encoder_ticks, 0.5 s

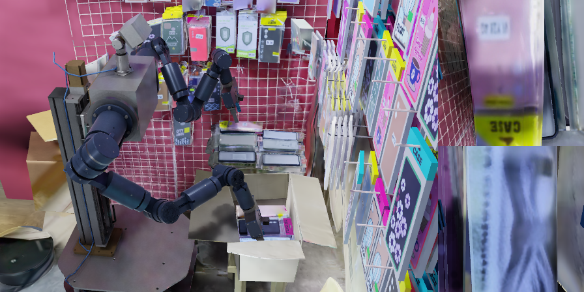R joints 136 -103 39 53 10 -80 -139, 536 -209 700, 37 -5 -93, 10 -99 9, 80. L joints -120 -121 92 -127 42 134 26, 394 394 895, 30 -2 -95, -6 -100 1, 92. Camera 493 -1502 2016, -8 82 -56, 100 10 0
3598,877,2492,2646,2158,1136,471,80,681,668,3094,603,2529,3575,2338,92

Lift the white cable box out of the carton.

3586,873,2484,2607,2155,1184,476,80,681,668,3094,603,2529,3575,2338,92
